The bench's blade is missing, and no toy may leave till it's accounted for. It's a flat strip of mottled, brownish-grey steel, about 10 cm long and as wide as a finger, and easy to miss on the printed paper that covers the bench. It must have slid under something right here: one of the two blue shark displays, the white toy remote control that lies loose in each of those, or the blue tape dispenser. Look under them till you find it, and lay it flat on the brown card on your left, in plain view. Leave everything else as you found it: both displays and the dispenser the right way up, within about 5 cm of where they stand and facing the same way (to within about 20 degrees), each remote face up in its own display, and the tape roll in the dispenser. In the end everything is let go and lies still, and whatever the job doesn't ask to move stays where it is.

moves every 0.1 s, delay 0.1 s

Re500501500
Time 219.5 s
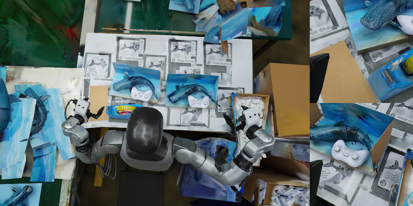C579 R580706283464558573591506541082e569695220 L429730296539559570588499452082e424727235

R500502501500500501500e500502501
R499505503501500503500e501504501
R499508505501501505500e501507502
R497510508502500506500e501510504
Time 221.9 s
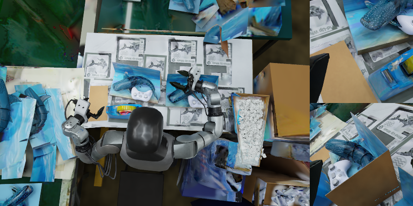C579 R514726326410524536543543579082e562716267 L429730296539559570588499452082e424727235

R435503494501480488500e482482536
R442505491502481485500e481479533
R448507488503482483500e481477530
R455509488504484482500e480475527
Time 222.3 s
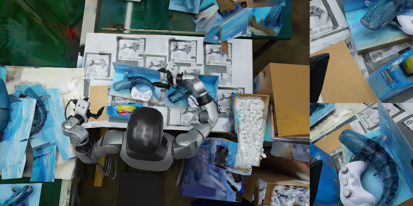C579 R493727325409539516531534589082e556710279 L429730296539559570588499452082e424727235

R463511488506486481500e480473523
R471512490507487480500e480473520
R477511492508489480500e480472517
R484510496509491480500e480472514
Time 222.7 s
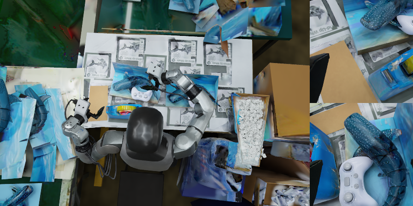C579 R482730322420559507522519596082e548700287 L429730296539559570588499452082e424727235

R491510498510493480500e481472511
R495509501510494480500e482473508
R499507504510495481500e483475506
R502504506510496483500e484477504
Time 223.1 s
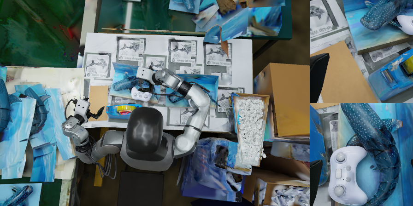C579 R479734321435576508515503599082e542691290 L429730296539559570588499452082e424728235

R506502509510498485500e487478502
R506500509510499487500e488480501
R505498509509499489500e489483500
R504497508508499491500e491486500
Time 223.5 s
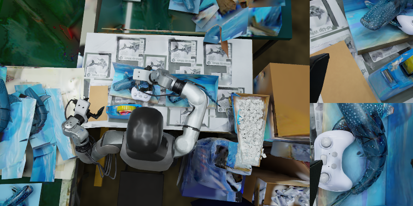C579 R482735324449585516513489599082e538685291 L429730296539559570588499452082e424728235

R503496507506499493500e493489500
R502495506504500496500e495492500
R500494504503500498500e497494500
R499494503
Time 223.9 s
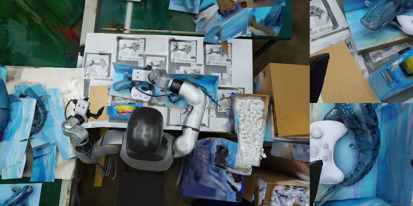C579 R483736325454587519511485598082e536683291 L429730296539559570588499452082e424728235

R498494502
R498494502
R498494502
R498495501
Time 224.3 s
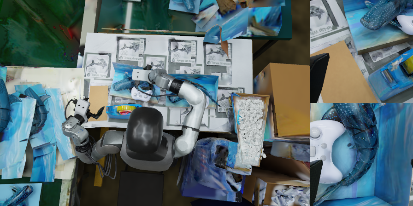C579 R483735326454587520511484598082e536683291 L429730296539559570588499452082e424728235

R499497501
hold
hold
hold
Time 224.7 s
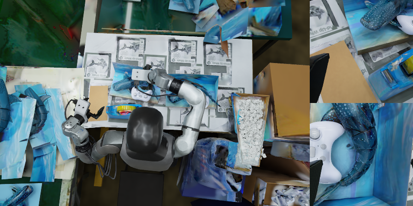C579 R482734326454587520511483598082e535683292 L429730296539559570588499452082e424728235

R498512503
R496524505
R494539509501501500488
R494546513502502500488
R493546513502501500488
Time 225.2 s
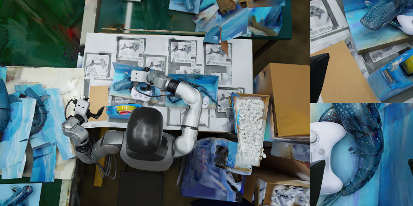C579 R480747327454587518512485598071e532690293 L429730296539559570588499452082e424728235

R494542514502501500493
R494535514
R494529513
R493525512
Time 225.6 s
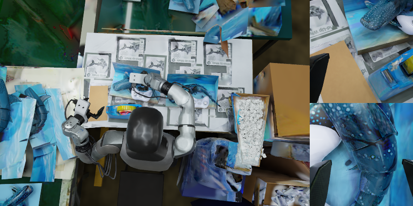C579 R475760330453586519512485598065e525700292 L429730296539559570588499452082e424728235

R493524511
R499516509
R504507506
R505503503501500498460
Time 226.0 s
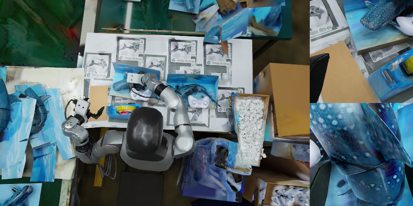C579 R472766332453586520513484598065e518705290 L429730296539559570588499452082e424728235

R503503499501499498460
R503502502502500498460
R503502501501500498460
R504502501501500498460
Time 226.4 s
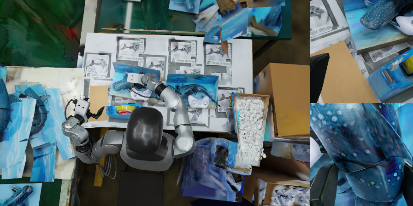C579 R473766332453586520513484598051e518705290 L429730296539559570588499452082e424728235

R503502501
R503502501
R503502501
R502502501
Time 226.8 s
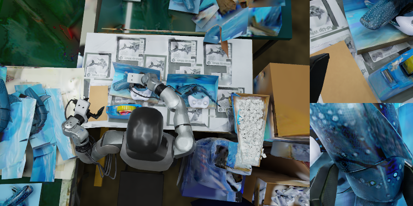C579 R473766332453586520512483598050e518705290 L429730296539559570588499452082e424728235

R502502501
R503501501
R502501501
R502502500
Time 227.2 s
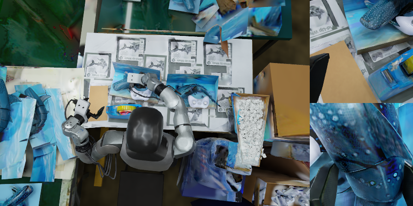C579 R473766332453586520512484598050e518705290 L429730296539559570588499452082e424728235

R503502501
R502502501
R502502500
R502502501
R502501500
R503491501
R502481500
R500468499
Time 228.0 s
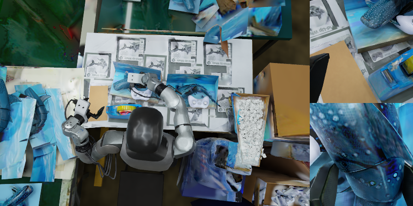C579 R475765333456587522513482598050e519704291 L429730296539559570588499452082e424728235

R493458496499499503490
R491447493498498504490
R494439493498498503490
R497435491497498504490
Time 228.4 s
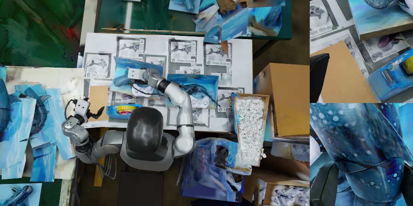C579 R477748334458587524513480597050e525692293 L429730296539559570588499452082e424728235

R501435491497498504490
R520451490497500503490
R536465490498501503490
R550482489498501503490
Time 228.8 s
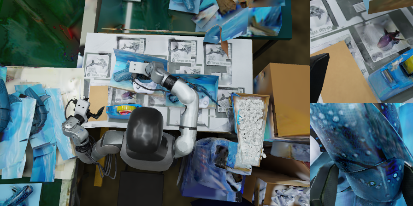C579 R487731334458588524517482597050e534681291 L429730296539559570588499452082e424728235

R548490487499499503490
R549495488499499503490
R550496490
R551495492501499502490
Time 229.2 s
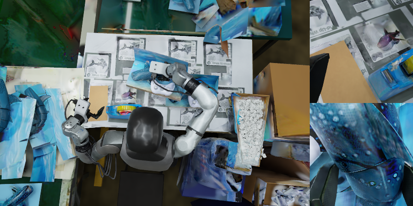C579 R506729331458588524522484596050e549679285 L429730296539559570588499452082e424728235

R551494493501499502490
R549494493501499502490
R550494495502499502490
R542493497
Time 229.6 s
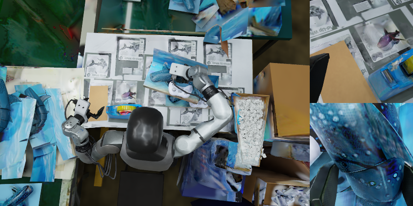C579 R527730329459588525526485595050e560679276 L429730296539559570588499452082e424728235

R535492499502499502490
R516492500502498502490
R504493502502498502490
R496493502502498502490
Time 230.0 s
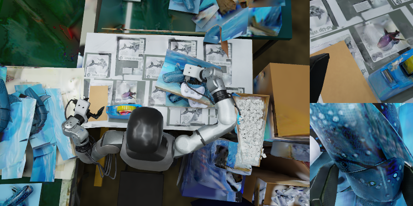C579 R540730328459587526526484595050e564680272 L429730296539559570588499452082e424728235

R496493501
R495494501
R495493501
R495494501
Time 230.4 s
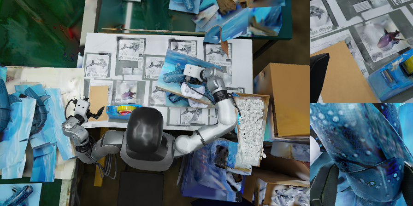C579 R540729328459587526526484595050e564680271 L429730296539559570588499452082e424728235

R496495501
R497497501
R498498500
hold
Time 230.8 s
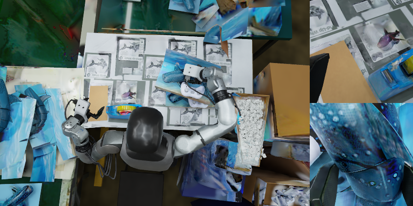C579 R539728328458587526525483595050e564680271 L429730296539559570588499452082e424728235

hold
hold
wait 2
R488500502
R475500503500499500490
